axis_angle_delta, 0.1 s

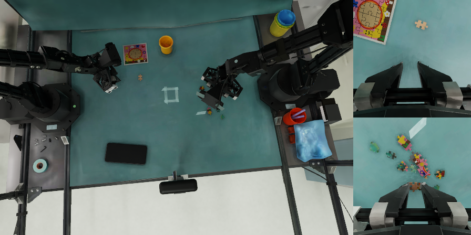R 5 -193 38, 0 5 -100, 62 78 4, 20. L 105 213 40, 13 -39 -91, -95 -32 0, 28. Camera -271 -8 861, 21 -1 -98, -10 -100 -1

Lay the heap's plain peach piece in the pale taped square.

right position: 0.1 1.8 0.1; rotation: -0.01 0.04 -1.00 9.1; gripper: 1.6
left position: 0.0 0.0 0.0; gripper: 2.7
